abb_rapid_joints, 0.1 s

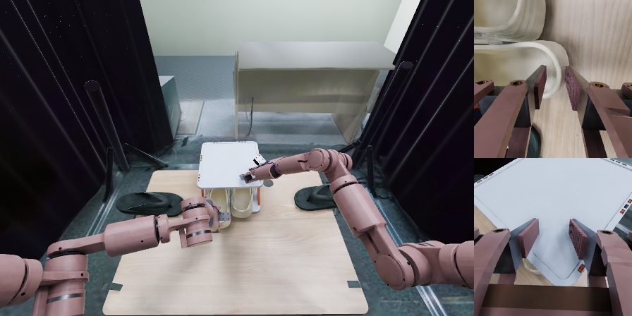R joints -60 105 98 -72 16 60 -34, 629 -35 186, 53 48 -70, 67 -74 -1, 40. L joints -116 -109 147 -65 8 73 12, 512 71 56, 42 -11 -90, -91 -3 -42, 24. Torso joints 54. Base. Camera 58 3 789, 74 0 -68, 0 -100 0
T_ROB_R: MoveAbsJ [-59.7,105.0,98.2,-72.2,16.1,60.2,-34.4], vmax, fine, tool0;
T_ROB_R: g_MoveTo 39.8;
T_ROB_L: MoveAbsJ [-115.9,-109.4,146.8,-64.6,8.3,73.1,12.4], vmax, fine, tool0;
T_ROB_L: g_MoveTo 23.9;
Set_torso [54.0];
Set_base [0.0,0.0,0.0];

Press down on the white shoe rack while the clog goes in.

T_ROB_R: MoveAbsJ [-59.3,105.0,98.2,-71.8,15.4,60.8,-34.2], vmax, fine, tool0;
T_ROB_R: g_MoveTo 40.2;
T_ROB_L: MoveAbsJ [-115.2,-108.5,147.5,-64.6,11.0,71.0,11.3], vmax, fine, tool0;
T_ROB_L: g_MoveTo 24.7;
Set_base [-0.1,-0.1,0.0];
